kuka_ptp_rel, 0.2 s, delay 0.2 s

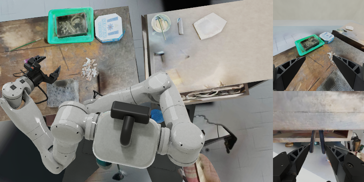R joints -36 -108 -30 -87 151 -10 -74, 56 168 -17, -4 -1 -100, 32 -95 -1, 47. L joints 122 -80 -153 -119 2 29 -82, 254 414 182, 75 -31 -58, -36 -93 2, 90. Camera -33 -38 1691, 15 3 -99, 19 -98 0

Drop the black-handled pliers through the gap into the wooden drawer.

R: PTP_REL {A1 -0.12, A2 -0.75, A3 -1.88, A4 1.41, A5 -2.27, A6 -1.37, A7 1.09}
R: GRIP(1.0)
